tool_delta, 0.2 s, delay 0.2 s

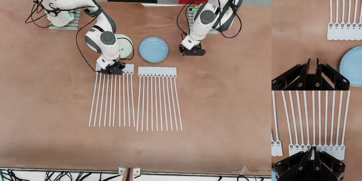R -115 997 468, 1 100 1, -100 1 5, 11. L 349 981 585, 0 100 1, -100 0 3, 27. Camera 1022, 1 95 31, 100 -1 0

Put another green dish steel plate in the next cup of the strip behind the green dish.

R499501501500499500499 L500500500500500500499
